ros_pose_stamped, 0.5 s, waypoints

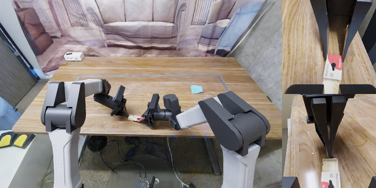R 375 32 14, 24 90 -35, 96 -26 -1, 29. L 399 121 17, -11 -81 -57, -99 12 1, 0. Camera -14 25 626, 69 2 -73, 2 -100 -1
right_pose: {position: {x: 0.3749, y: 0.0324, z: 0.0135}, orientation: {x: -0.656, y: -0.496, z: -0.448, w: 0.349}}
right_gripper: {position: 0.0294}
left_pose: {position: {x: 0.3986, y: 0.1206, z: 0.0168}, orientation: {x: 0.588, y: -0.663, z: 0.305, w: 0.350}}
left_gripper: {position: 0.0000}

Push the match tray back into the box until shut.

right_gripper: {position: 0.0000}
left_pose: {position: {x: 0.3937, y: 0.0960, z: 0.0168}, orientation: {x: 0.565, y: -0.683, z: 0.298, w: 0.354}}
